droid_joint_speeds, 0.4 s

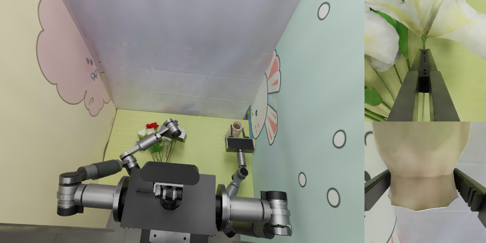R joints 94 -114 -54 -85 73 32 77, 524 -345 188, 99 3 -17, -3 100 1, 62. L joints -120 -114 139 -59 -7 89 -38, 444 38 65, 8 -10 -99, -27 -96 7, 0. Camera -89 -34 1335, 48 3 -88, 8 -100 1

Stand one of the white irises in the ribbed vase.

[0.00, 0.00, 0.00, 0.00, 0.00, 0.00, 0.00, 0.78, 0.25, 0.19, 0.26, -0.91, 0.34, 0.19, -0.17, 1.00]
